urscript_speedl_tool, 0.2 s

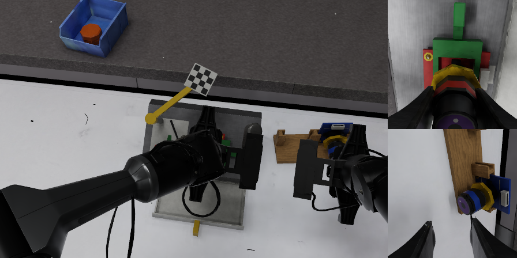R 256 645 372, 9 82 57, 13 -58 81, 31. L 22 649 413, 9 81 58, -15 58 -80, 34. Camera 758, 0 81 58, 100 0 0

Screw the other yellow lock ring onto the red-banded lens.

speedl(in_tool([0.000, 0.000, 0.000, 0.00, 0.00, 0.00]), a=5) # right
rq_move(179) # right
speedl(in_tool([0.000, -0.002, 0.001, 0.00, 0.00, 1.29]), a=5) # left
rq_move(255) # left
